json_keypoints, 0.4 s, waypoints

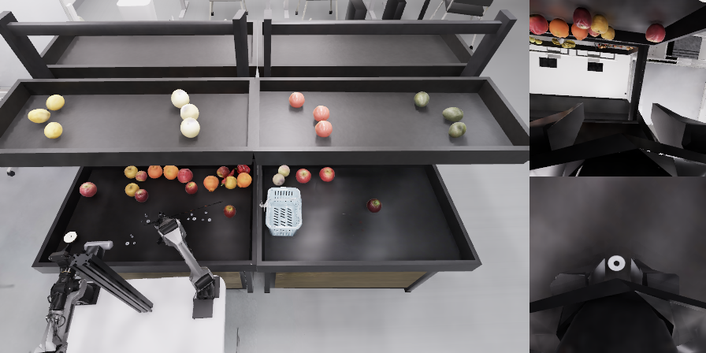R 308 -62 27, 2 3 -100, -61 79 1, 29. L 182 312 276, 99 8 -15, -9 99 -9, 86. Camera -445 -565 1627, 60 -2 -80, -4 -100 0
{"right": {"points": [306.2, -65.8, 147.2, 323.2, -81.8, 26.9, 293.0, -42.7, 27.6]}, "left": {"points": [63.6, 303.3, 294.4, 176.9, 364.9, 270.9, 186.6, 260.0, 280.9]}}

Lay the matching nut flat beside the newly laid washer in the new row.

{"right": {"points": [403.5, -70.9, 179.6, 417.9, -89.4, 59.4, 393.9, -47.0, 59.9]}, "left": {"points": [63.6, 303.2, 294.4, 176.9, 364.9, 271.0, 186.6, 260.0, 281.0]}}
